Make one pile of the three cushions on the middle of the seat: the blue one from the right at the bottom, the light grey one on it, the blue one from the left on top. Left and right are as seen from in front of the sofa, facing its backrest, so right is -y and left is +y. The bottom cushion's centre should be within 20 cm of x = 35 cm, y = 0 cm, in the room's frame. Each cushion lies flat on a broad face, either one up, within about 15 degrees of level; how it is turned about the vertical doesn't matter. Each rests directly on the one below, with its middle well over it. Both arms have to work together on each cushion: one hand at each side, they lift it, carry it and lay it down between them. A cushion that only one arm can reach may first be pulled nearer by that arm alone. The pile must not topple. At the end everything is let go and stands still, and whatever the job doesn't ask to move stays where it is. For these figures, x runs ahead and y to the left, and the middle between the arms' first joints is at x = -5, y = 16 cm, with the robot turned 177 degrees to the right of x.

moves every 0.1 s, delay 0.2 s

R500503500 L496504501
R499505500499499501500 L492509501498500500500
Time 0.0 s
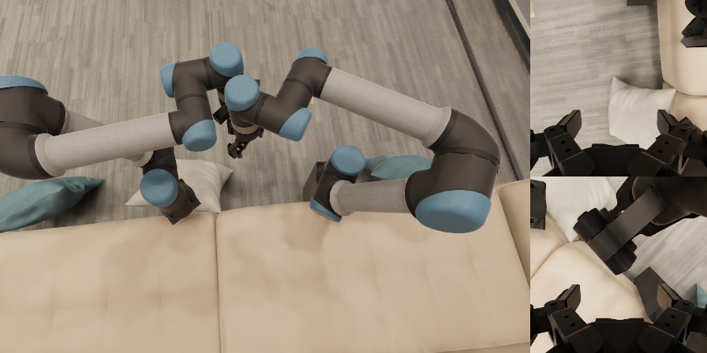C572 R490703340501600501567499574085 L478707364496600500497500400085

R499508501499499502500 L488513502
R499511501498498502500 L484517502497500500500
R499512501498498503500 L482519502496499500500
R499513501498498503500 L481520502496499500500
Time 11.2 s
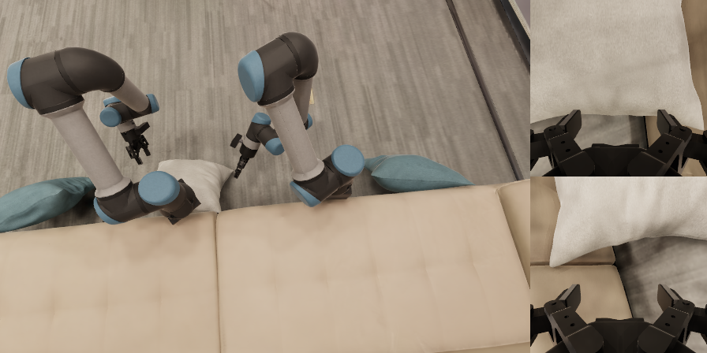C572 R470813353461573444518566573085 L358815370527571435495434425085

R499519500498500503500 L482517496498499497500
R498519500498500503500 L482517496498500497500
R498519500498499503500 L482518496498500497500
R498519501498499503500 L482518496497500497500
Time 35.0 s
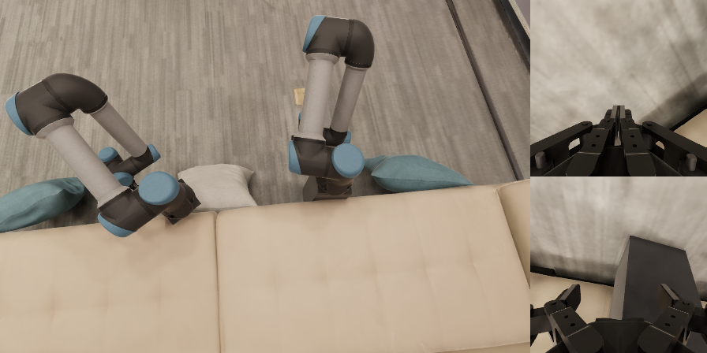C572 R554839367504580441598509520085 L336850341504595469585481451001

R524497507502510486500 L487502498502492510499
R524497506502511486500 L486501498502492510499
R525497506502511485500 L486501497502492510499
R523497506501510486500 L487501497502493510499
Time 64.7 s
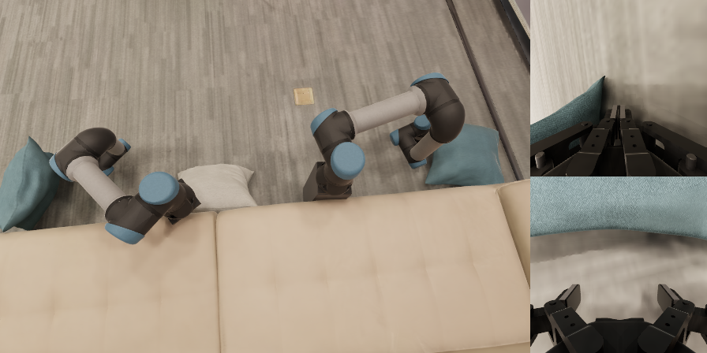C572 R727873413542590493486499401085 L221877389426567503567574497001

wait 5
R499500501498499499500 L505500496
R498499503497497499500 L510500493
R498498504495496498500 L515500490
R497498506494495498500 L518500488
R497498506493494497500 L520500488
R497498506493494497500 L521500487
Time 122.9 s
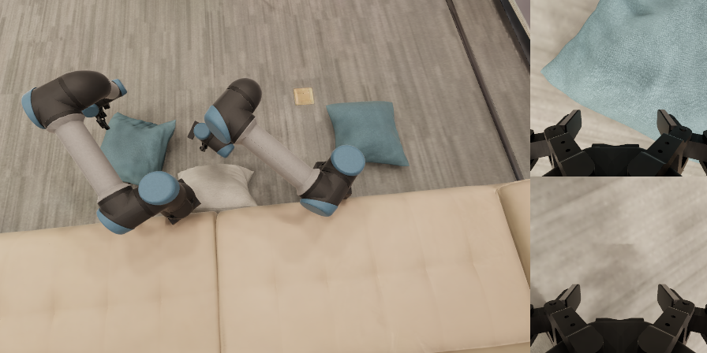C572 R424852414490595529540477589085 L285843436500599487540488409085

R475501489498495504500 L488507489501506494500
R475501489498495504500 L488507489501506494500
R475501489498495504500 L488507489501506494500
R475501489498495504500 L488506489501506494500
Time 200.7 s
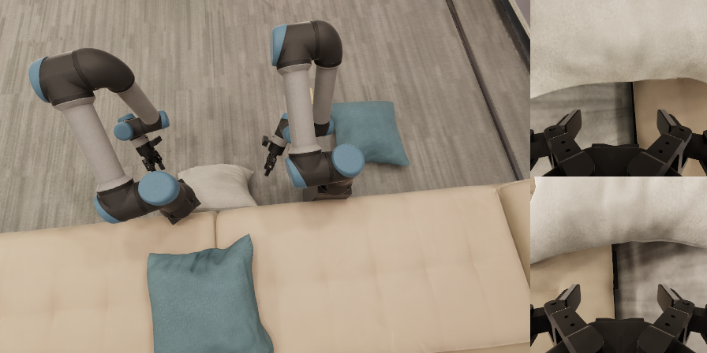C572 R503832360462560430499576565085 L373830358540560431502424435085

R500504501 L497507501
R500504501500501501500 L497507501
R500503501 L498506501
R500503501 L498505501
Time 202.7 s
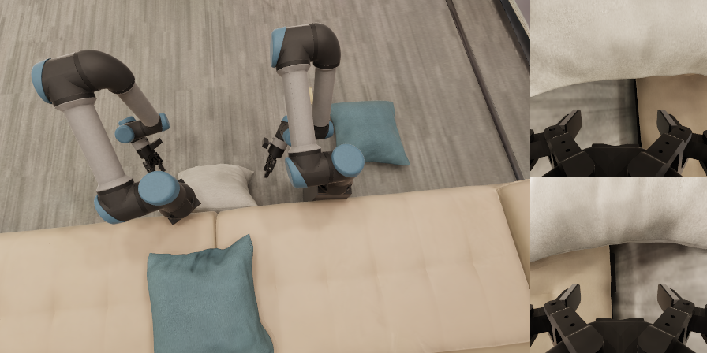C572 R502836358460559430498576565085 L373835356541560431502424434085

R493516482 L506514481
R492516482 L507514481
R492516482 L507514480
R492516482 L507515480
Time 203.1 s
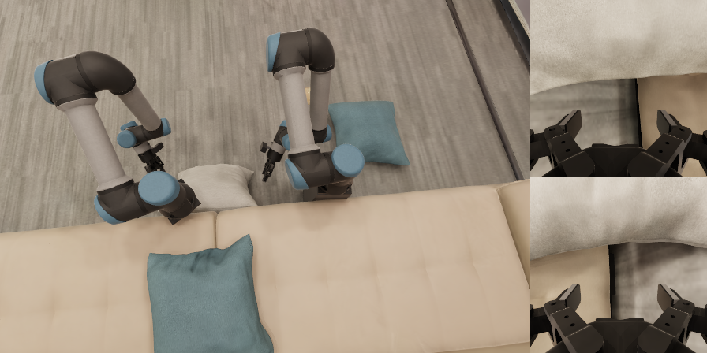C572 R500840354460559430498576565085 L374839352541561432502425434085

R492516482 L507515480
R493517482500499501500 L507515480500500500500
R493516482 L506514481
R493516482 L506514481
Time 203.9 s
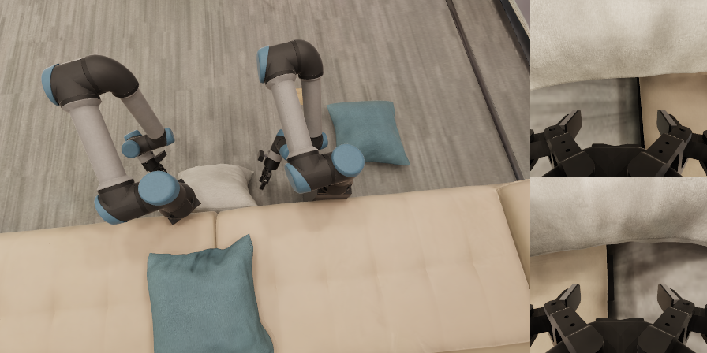C572 R496848346460559430497576565085 L376846344541561432502425434085

R494513485 L506511483
R495512486 L506510484
R495511487 L505509486
R496510488 L505508487
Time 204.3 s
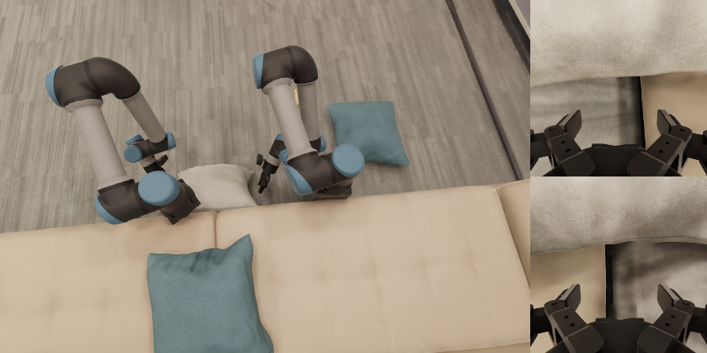C572 R494851342460559430497576565085 L377849341540562432503425434085

R497508491 L504506490
R495505493 L505504492
R494503495 L507502494
R492502496 L508501495
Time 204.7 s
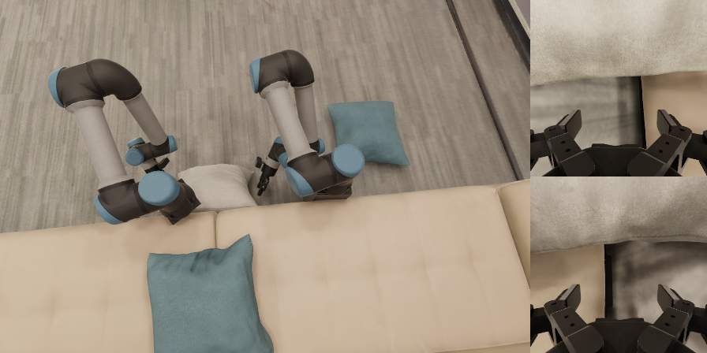C572 R493853340460559430497576565085 L378851338540562432503425433085

R492501497 L509501496
R492501497 L510500497
R492501498 L509500497
R493501498 L509500497
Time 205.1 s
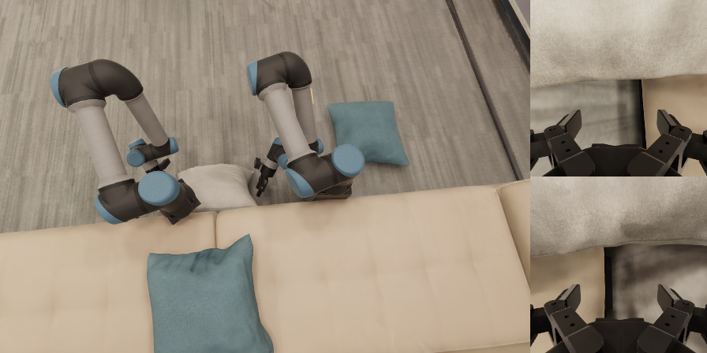C572 R492854339460559430497576565085 L380852338540562433503425434085

R493500499 L508500497
R494500499 L508500497
R494500499 L507499498
R495500500 L507499498
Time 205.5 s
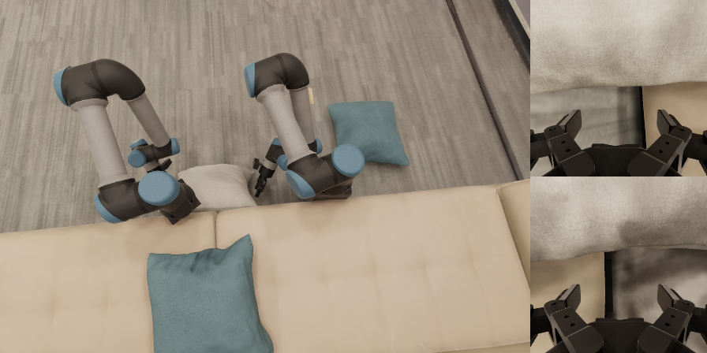C572 R490854339460559430497576565085 L381852337540562433503425434085

R495500500 L506499498
R495500501 L506499498
R494500501 L506499497
R494499501 L506500497
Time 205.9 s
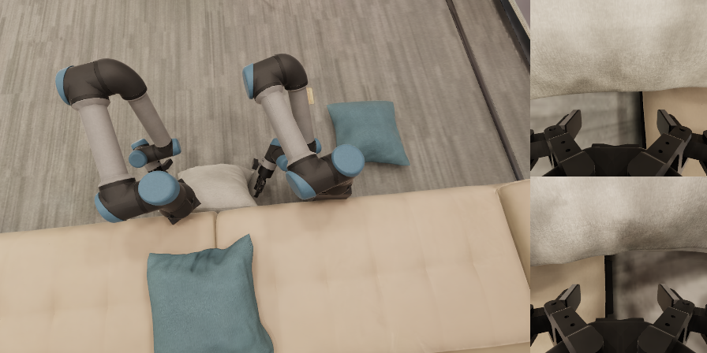C572 R489854338460559430497576565085 L382852337540562433503425434085

R494499501 L506499497
R494499501 L506499497
R494499501 L507499497
R494499501 L507499497
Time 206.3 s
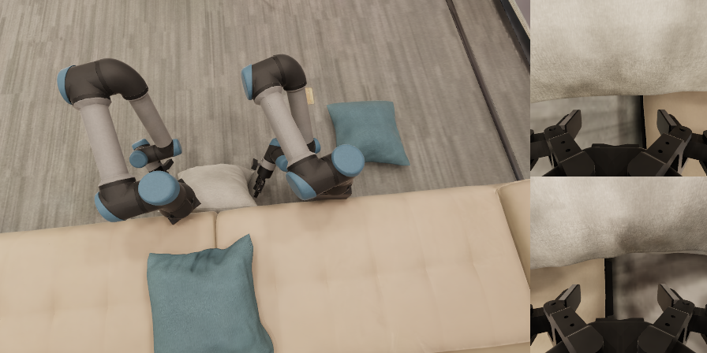C572 R488854338460559430497576565085 L383852337540562433503425433085

R494499501 L506499497
R495499502 L506499498
R495499502 L505499498
R495498503 L505498498
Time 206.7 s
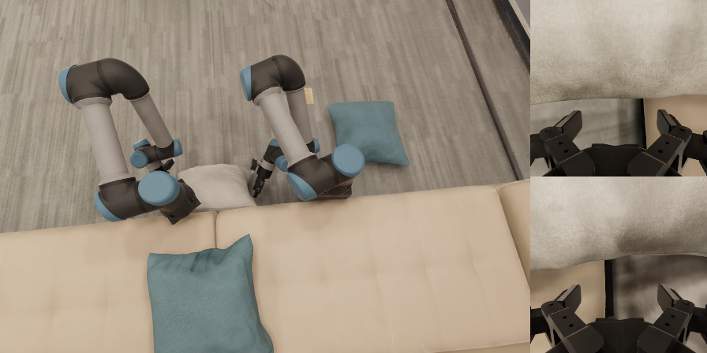C572 R488855338461559429498576565085 L384852337540562433504425433085

R496498503 L505498498
R496498503 L505498498
R496498503 L505498498
R496498503 L505498498
R496498503 L504498498
R496498503 L504498498
R496498503 L504498498
R496498503 L504498497
R496498503 L504498497
R496498503 L504498497
R496498509504501501500 L503498504502500499500
R495498516506501501500 L503498510504500499500
R494498521508501501500 L502498515506500499500
R494498525509500501500 L502497519507500499500
R494497527509500501500 L501496522508500499500
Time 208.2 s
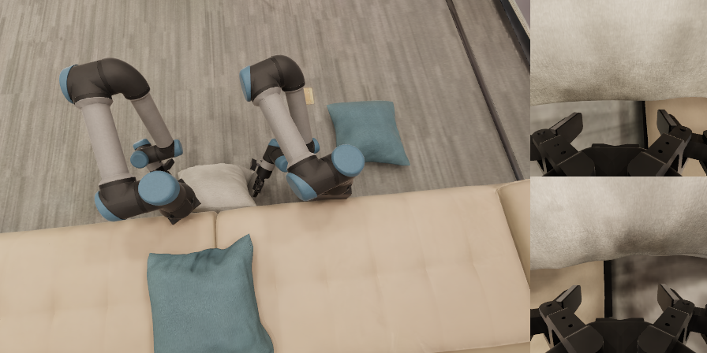C572 R487855339460561431498574567085 L384853339540564434504427432085

R494497529509500501500 L501496523508500499500
R494497529509501501500 L501495523508500499500
R494497529509501501500 L502496523508500499500
R494497529510501501500 L502496523508500499500
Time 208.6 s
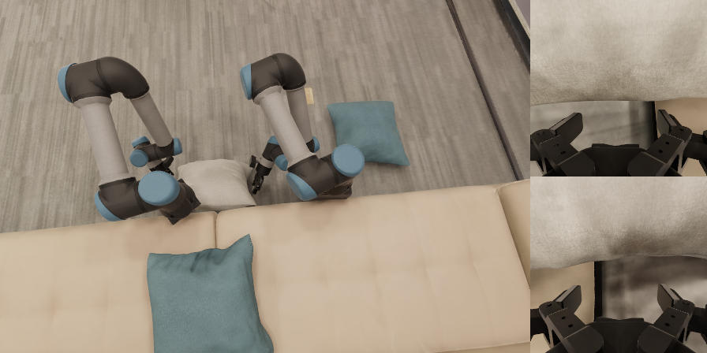C572 R487855345461565435497570572085 L383853344540568439504432427085

R494498529510501501500 L502497523508500499500
R494498529510501501500 L502497523509500499500
R494498529511501502500 L501497524509500499500
R494498530511501502500 L501498524509501499500
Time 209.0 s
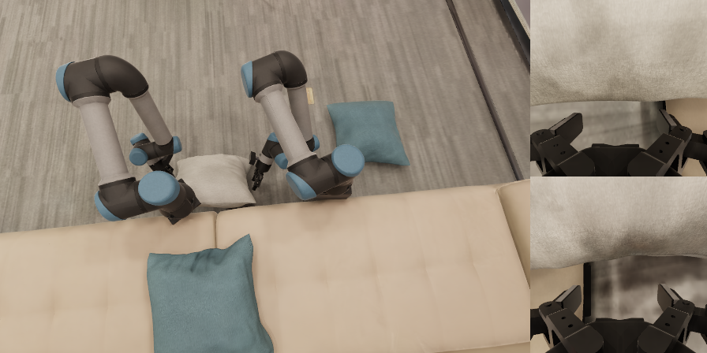C572 R486855351460570440497564577085 L383853350540572444504437422085

R494498530511501502500 L501498524509501499500
R494498530511501501500 L501498524509501500500
R495498524508501501500 L502498519508501500500
R495497524508501501500 L502497520508500500500
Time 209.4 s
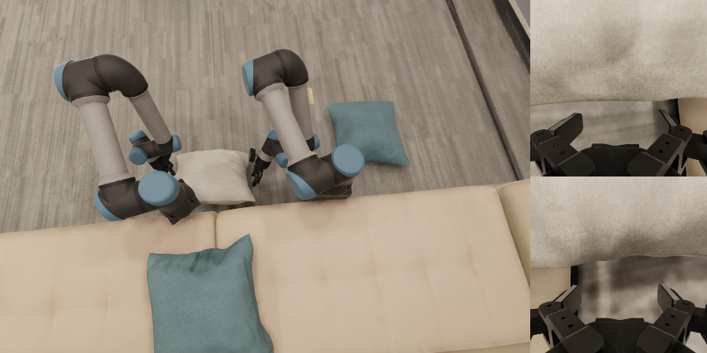C572 R486855356460574446497558581085 L382853355540576449504443418085

R495497525508500501500 L502497520508500499500
R495497527509500501500 L502496522508500499500
R494497529510500501500 L501496523508501499500
R494496530510500501500 L501496524508501499500
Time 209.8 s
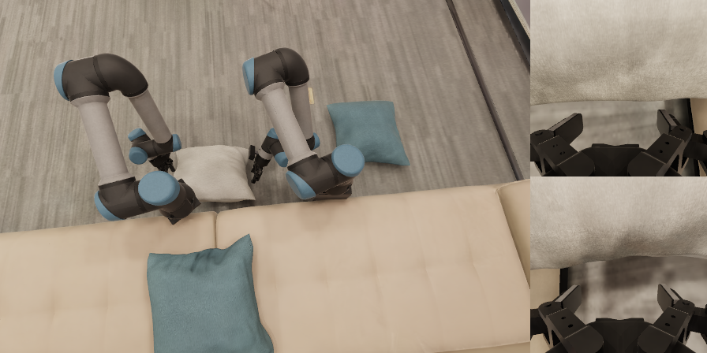C572 R485855361460577451497553585085 L382853361539580455504449414085

R494496530510501501500 L501496525509501499500
R494496531510501501500 L501496526509501499500
R494496528509501501500 L501496524508501499500
R495494528509501501500 L501495524508501499500
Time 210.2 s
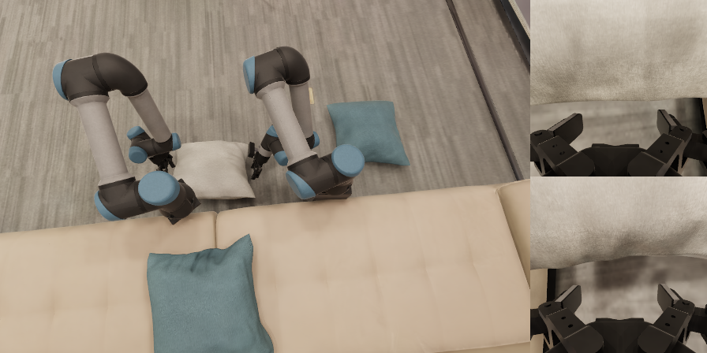C572 R485854367460581457497546589085 L381852366539583460503455411085

R495491527509501501500 L502494524507501499500
R495489527509501500500 L502492525507501499500
R495487527508501500500 L502492526507501498500
R495486527508501500500 L502491526507501498500
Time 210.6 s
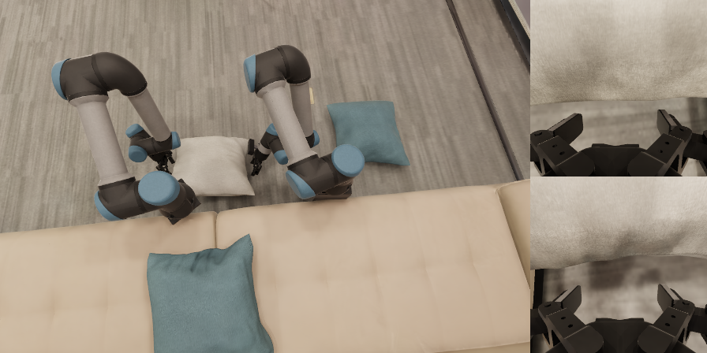C572 R484854373459583462498540592085 L381852372539585465503461408085

R496485526508501500500 L502491526507501498500
R496485526508501500500 L503491526507501498500
R496485526508501500500 L503491526507501498500
R496488521506501500500 L503493520506501498500
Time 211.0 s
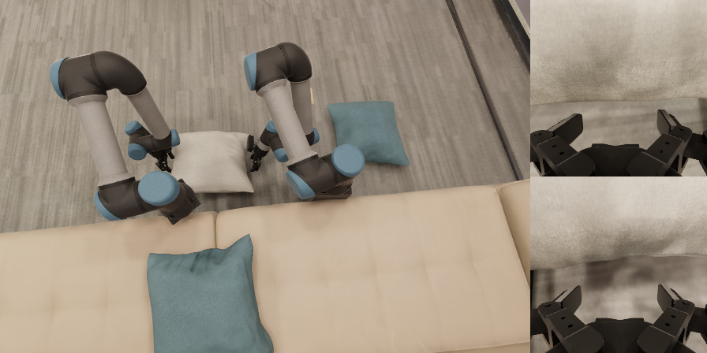C572 R484851378460586468498535594085 L381850378540587470502466406085

R498485515505502499500 L504493517505502497500
R499481510504502498500 L506493515504503496500
R500478507504503497500 L507493514503503495500
R501475505503503496500 L508493513502504494500
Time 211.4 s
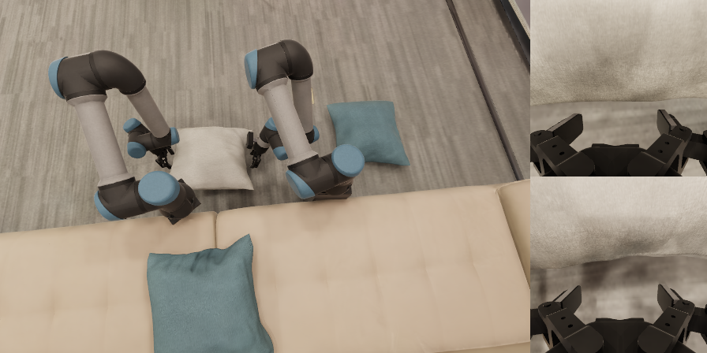C572 R484848382461588472500531595085 L381849382541588474501471404085

R501473504503503495500 L509493513502504494500
R501473503503503495500 L509492513502504494500
R501472503503503495500 L509492513502504494500
R501472502503503495500 L509492513502504494500
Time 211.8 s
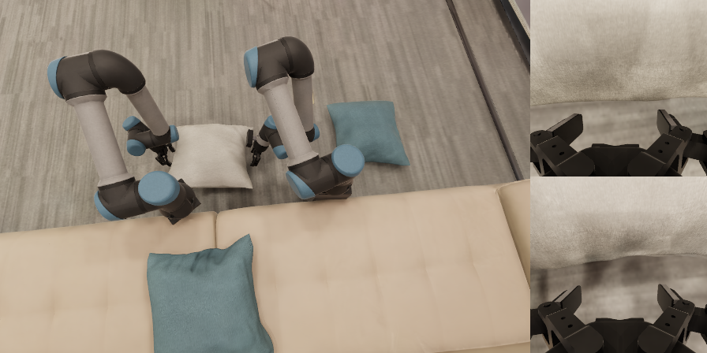C572 R485843383464590474503529596085 L382848385543586474498473404085

R501473500503504495500 L510493511502504493500
R502473498503504495500 L511493510502504493500
R502473496502504495500 L511493509502504493500
R502473496502504495500 L512493508501504493500
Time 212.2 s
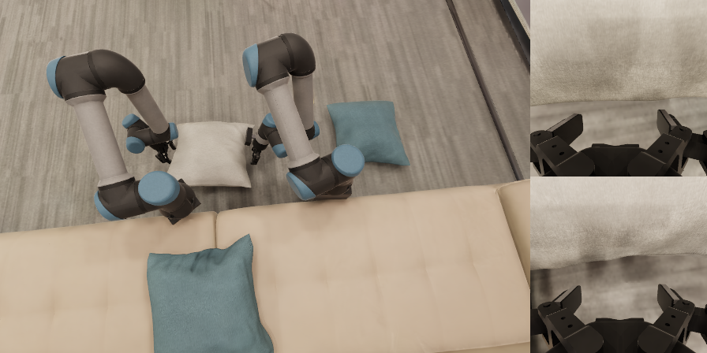C572 R486837383468592477507527596085 L383847388547585475494474404085

R501473495502504495500 L512493508501504493500
R501474495502504495500 L512493508501504494500
R501474494502504495500 L512493508501504494500
R501474494502504495500 L512493507501505494500
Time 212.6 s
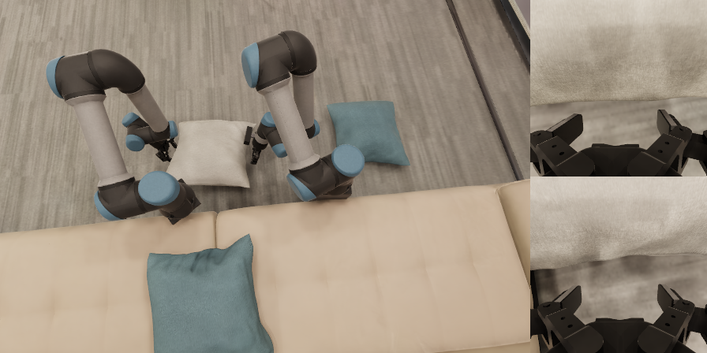C572 R487832382471593479511525596085 L385846390550583474490476403085

R501479496502503497500 L510494506501504495500
R501479495502503497500 L511494506501504494500
R501478495502503497500 L512493506501504494500
R501477494502503496500 L513493506501504494500
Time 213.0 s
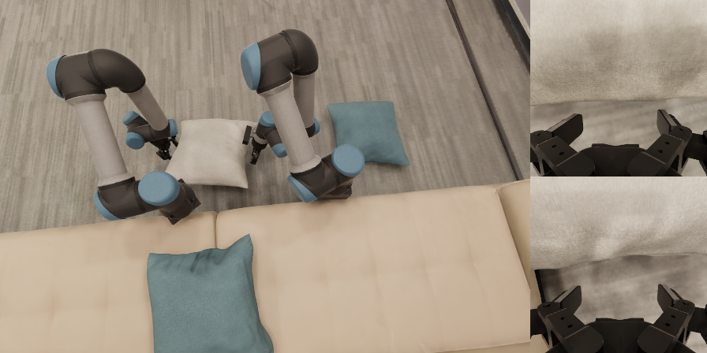C572 R488827380475595481515524596085 L387845391552581473486477404085

R501476493502504495500 L513492507501504494500
R501475493502504495500 L513492507501505494500
R501475493502504495500 L514492507501505494500
R501474493502504495500 L514492507501505494500
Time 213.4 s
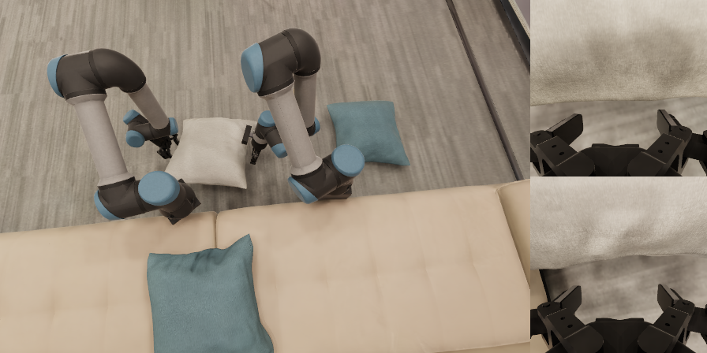C572 R488822378478596482519522596085 L389844393555579472482479404085

R501475493502504496500 L514492507502505494500
R500479494502503497500 L512493506501504495500
R500480494502503497500 L512493506501504495500
R500481495502503497500 L512493506501504495500
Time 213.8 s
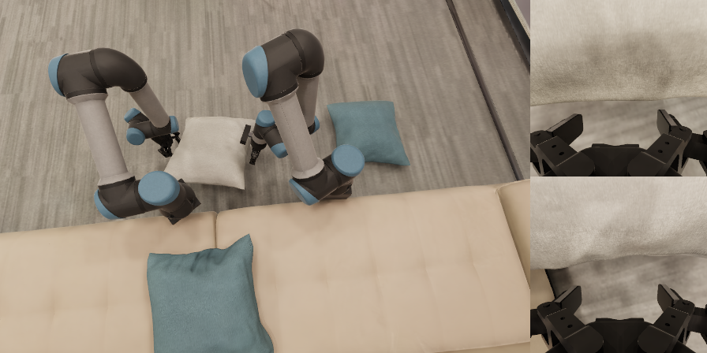C572 R489816376482597484523520595085 L391842394557577471478480404085

R500482495502503497500 L512492505501504496500
R500482495502503497500 L512492505501503496500
R500483495502503497500 L512492505501503496500
R500484495502503498500 L511493505501503496500
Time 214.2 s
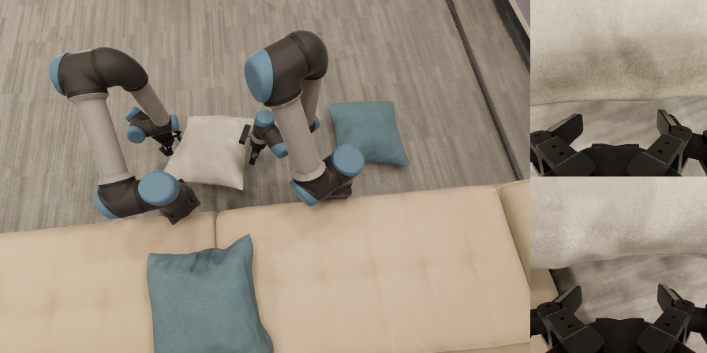C572 R490812374484598485526519595085 L393841395559575470475482405085

R500486496502503498500 L511493504501503496500
R499487496502502499500 L510493504501503497500
R499488497502502499500 L509494503501503497500
R499489497 L509494503501502497500
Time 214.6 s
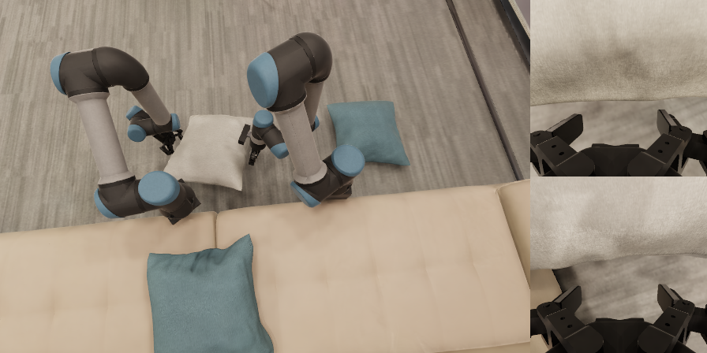C572 R490809373486598486529517594085 L395840396560574470472483405085

R499490498502502499500 L508494503501502498500
R499490498 L508495503501502498500
R499491498 L507495503
R499492499501501499500 L507495502
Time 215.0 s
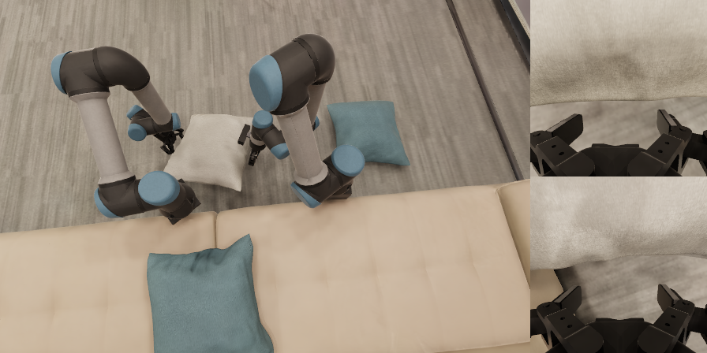C572 R491807372487598487530516594085 L396840397561573469471485406085

R499492499 L507495502500502498500
R499493499 L506495502
R499493499501501499500 L506495502
R498494499 L506496502
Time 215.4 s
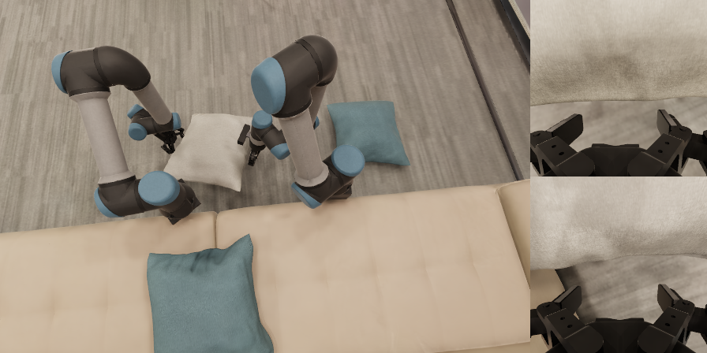C572 R491806372488599488531515594085 L397839397561573469470485406085

R498494499 L506496502500501498500
R498494499 L506496502
R498494500 L506496502
R499494500501501500500 L506496502501502498500
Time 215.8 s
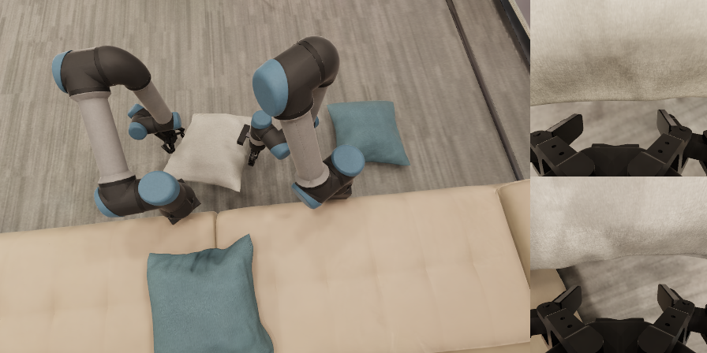C572 R491805371489599488532515594085 L397839397562572469469485406085

R499494499 L506496502
R499494499 L506496502
R499494499501501499500 L506496502
R498495500 L505496501
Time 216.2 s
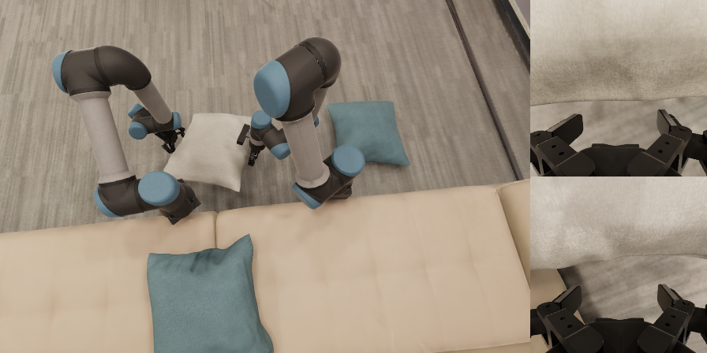C572 R491804371489599488532515594085 L398839398562572469468486406085

R498496500 L505496501
R498496501 L504496501
R498497501 L504496501
R498497502 L503497500
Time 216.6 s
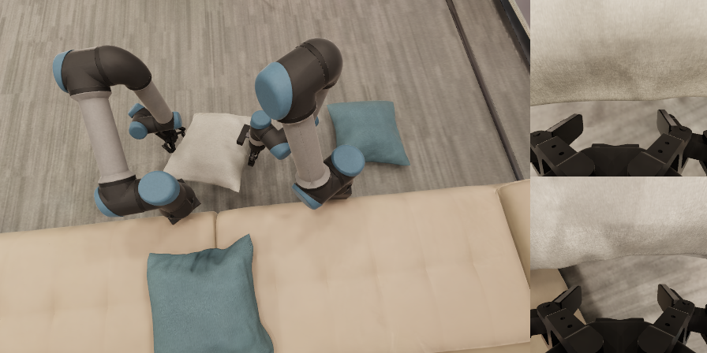C572 R491803370491599488533514593085 L398838398562572468468487406085

R498498502 L503497500
R497498502 L503497500
R497498502 L503497500
R497498502 L503497500
R497498502 L503497500
R497498502 L503497500
R498498502 L503497500
R498498502 L503497500
R498498502 L503497500
R498492499502502500500 L507495502500502498500
R499487496502503499500 L511492503501503497500
R500482493503504498500 L515490505501504496500
R501479491503504497500 L517488506502505495500
